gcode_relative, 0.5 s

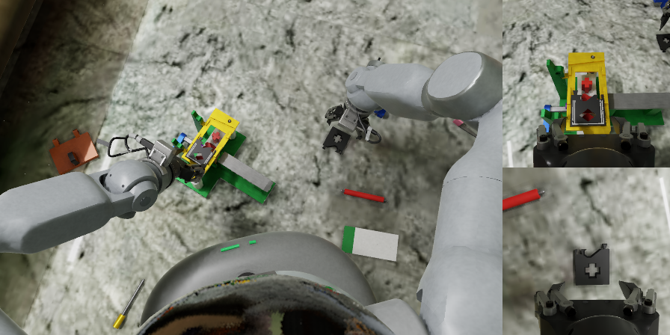R 460 -341 52, 0 0 -100, 66 75 0, 81. L 430 79 181, 36 -34 -87, -69 -72 0, 66. Camera 115 -5 1261, 24 -5 -97, -20 -98 0

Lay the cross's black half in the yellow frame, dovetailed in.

T1 G91 G1 X-0.4 Y0.4 Z-29.7 A0.2 B-0.3 C0.1 S68.9
T2 G91 G1 X0.0 Y0.0 Z0.0 A0.0 B0.0 C0.0 S65.4
